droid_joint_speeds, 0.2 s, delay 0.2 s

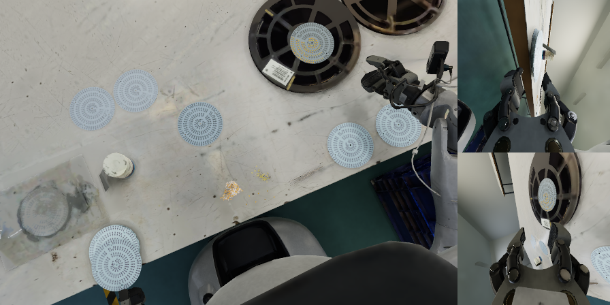R joints -104 -66 129 -118 15 42 42, 399 -431 154, 86 18 -48, -47 -10 -88, 48. L joints 120 -29 -29 -101 4 -55 79, 126 328 20, 98 -1 -20, 20 0 98, 36. Camera 233 4 859, 15 -6 -99, -39 -92 0

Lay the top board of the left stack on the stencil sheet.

[-0.02, 0.03, -0.01, 0.00, 0.03, -0.01, -0.03, 0.60, 0.32, -0.09, -0.46, -0.03, -0.15, 0.02, -0.36, 0.85]
